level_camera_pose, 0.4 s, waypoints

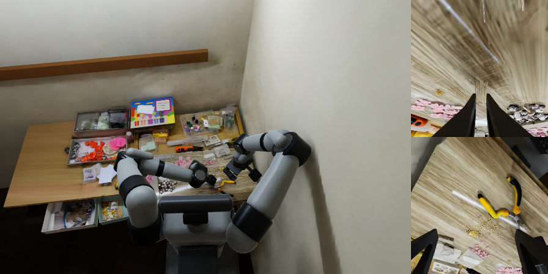R 143 1072 488, 0 100 -2, -69 -1 -73, 89. L -79 1168 506, -33 93 12, -38 -1 -92, 11. Camera 1191, 0 84 54, 100 0 0
R536768372500600498431499427089 L480792376467593512462499408011

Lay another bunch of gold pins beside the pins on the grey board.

L481794377467593515461501408007
